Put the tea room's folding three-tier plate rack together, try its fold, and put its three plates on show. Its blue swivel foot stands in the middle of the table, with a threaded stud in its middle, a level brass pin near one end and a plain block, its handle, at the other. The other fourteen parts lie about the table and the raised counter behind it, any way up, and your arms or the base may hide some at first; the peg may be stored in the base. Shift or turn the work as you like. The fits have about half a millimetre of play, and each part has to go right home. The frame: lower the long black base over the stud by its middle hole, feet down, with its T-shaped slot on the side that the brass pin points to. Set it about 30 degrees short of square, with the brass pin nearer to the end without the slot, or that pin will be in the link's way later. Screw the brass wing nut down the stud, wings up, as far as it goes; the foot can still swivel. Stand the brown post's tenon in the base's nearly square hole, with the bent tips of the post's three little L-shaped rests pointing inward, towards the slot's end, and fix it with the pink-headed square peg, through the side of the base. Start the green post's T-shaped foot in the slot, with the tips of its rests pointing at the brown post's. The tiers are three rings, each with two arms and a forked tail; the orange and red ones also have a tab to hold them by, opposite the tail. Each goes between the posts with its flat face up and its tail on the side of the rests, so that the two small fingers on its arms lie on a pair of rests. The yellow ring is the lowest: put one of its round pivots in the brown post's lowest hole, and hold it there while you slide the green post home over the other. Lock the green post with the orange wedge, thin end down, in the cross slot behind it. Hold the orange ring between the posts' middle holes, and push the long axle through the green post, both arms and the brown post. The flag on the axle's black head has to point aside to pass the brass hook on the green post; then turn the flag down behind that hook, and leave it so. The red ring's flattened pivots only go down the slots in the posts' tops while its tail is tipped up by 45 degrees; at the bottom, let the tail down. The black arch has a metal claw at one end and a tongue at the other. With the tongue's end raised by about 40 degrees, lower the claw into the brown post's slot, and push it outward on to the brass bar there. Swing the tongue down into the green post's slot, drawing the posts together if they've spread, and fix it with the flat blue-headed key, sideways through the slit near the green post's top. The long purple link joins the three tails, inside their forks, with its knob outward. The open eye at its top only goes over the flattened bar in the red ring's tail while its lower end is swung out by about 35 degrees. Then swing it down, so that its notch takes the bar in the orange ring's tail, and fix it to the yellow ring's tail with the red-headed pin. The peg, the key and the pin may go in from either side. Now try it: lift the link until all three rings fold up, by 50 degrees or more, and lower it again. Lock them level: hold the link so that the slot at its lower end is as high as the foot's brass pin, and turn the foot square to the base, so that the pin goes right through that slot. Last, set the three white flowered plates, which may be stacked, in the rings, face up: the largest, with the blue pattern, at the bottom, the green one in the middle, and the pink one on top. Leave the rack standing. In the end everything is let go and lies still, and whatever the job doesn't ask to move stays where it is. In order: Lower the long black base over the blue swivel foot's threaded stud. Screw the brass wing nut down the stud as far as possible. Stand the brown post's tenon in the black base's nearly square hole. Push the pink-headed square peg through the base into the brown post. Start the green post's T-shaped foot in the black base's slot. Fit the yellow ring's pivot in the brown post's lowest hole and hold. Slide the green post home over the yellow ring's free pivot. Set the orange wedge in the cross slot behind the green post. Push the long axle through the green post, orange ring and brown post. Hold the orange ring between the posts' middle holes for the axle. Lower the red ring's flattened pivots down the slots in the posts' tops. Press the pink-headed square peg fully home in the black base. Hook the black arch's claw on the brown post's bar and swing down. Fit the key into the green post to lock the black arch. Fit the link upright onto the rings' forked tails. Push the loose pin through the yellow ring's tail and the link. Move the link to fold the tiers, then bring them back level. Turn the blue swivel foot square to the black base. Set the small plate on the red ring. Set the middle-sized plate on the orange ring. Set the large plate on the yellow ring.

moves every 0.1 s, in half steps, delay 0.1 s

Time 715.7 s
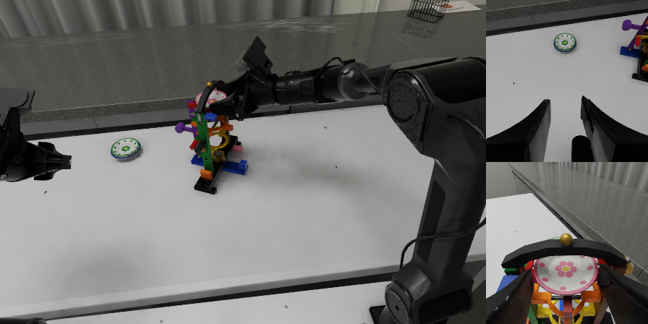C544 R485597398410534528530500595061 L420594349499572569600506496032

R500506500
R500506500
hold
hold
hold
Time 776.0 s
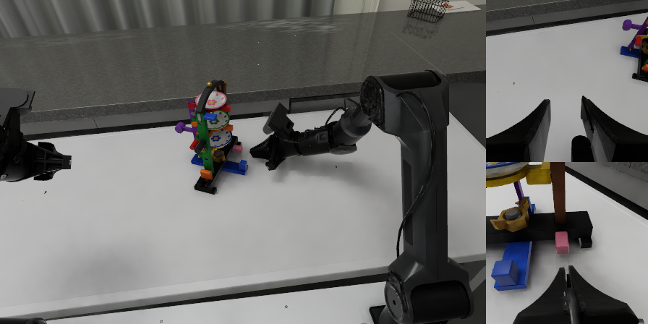C544 R502644407418549530535501594000 L420594349499572569600506496032

R484494500
R482492500
R488490502
R494490501
R500488498
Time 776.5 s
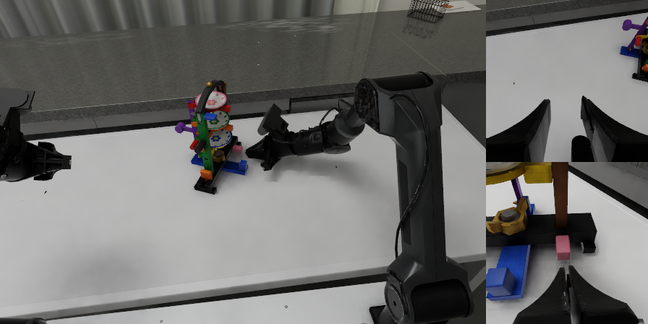C544 R499645408419550530534500594000 L420594349499572569600506496032

R502488498
R500488498
R500488498
R502488498
R500488498
R500490498
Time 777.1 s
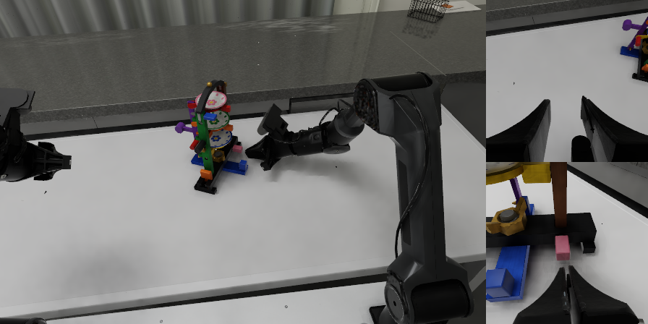C544 R499645408419550530534501594000 L420594349499572569600506496032

R499492496
R501496496
hold
R499502496
R499502496
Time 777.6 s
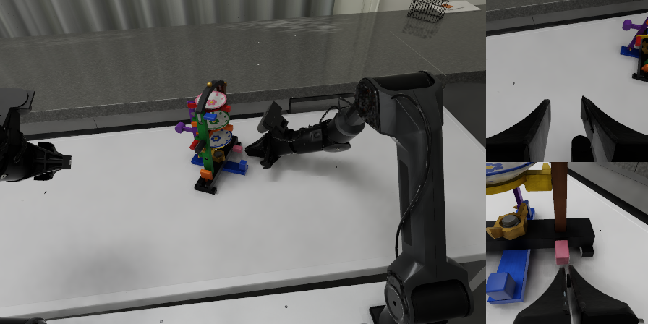C544 R499643408418550530534499594000 L420594349499572569600506496032

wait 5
R494500501
R490500501
R486500504
R485500506
R489500507
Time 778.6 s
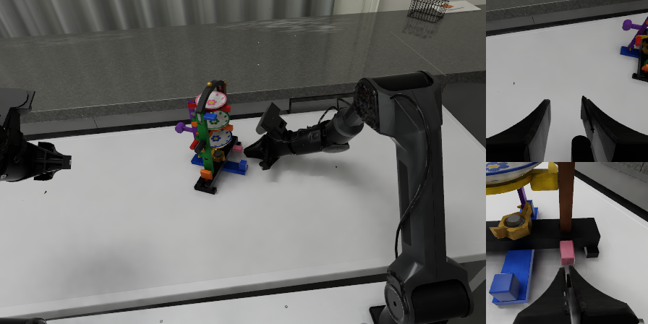C544 R498644407418550528533500595000 L420594349499572569600506496032

R493500511
R498500512
R498500512
R500500512
R500500512
R499500510
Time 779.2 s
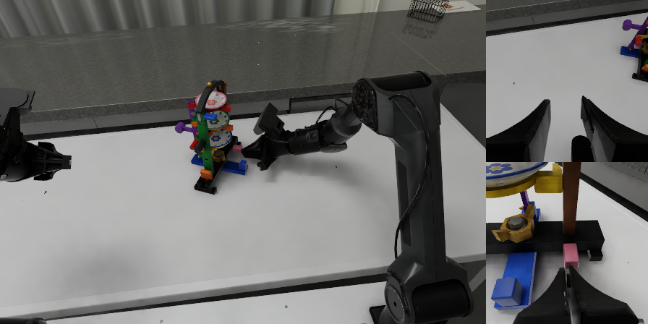C544 R497643407418550529533499594000 L420594349499572569600506496032

R499502506
R499502504
hold
hold
hold
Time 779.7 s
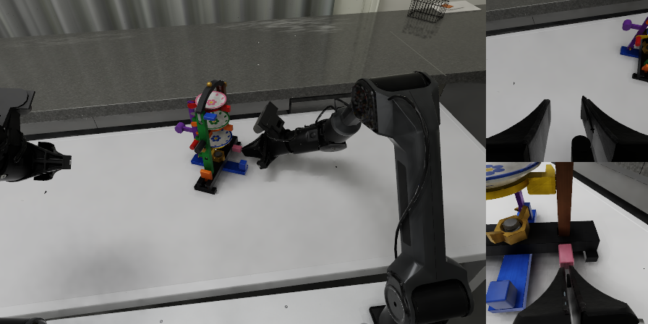C544 R497644408419550530534499594000 L420594349499572569600506496032

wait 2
R517500494500500500540
R537502489500500498540
R560484480500500500540
R577466472500498500524
R586434463502496500511
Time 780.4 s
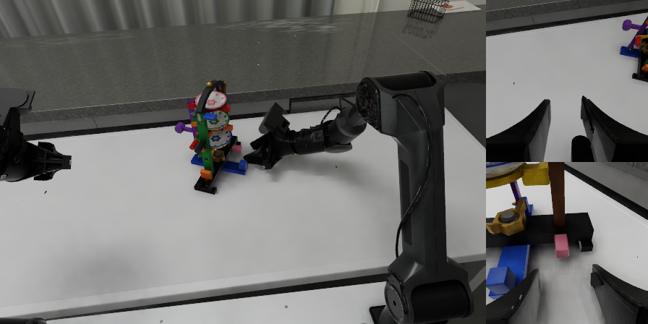C544 R502643407419550530535501594051 L420594349499572569600506496032

R587414454
R558440462
R531472472
R512498480
R506506483
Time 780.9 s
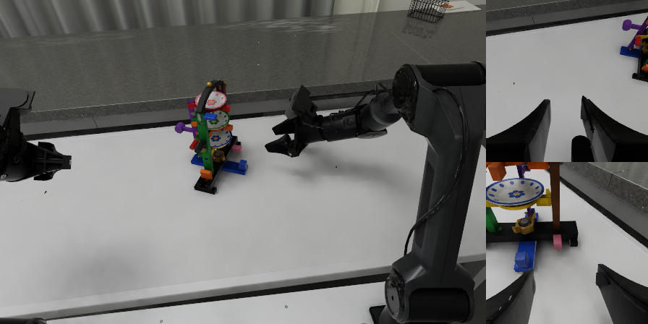C544 R514631404419549531534498594058 L420594349499572569600506496032

R504506485
R504504485
R504504487
R505502493
R504500499
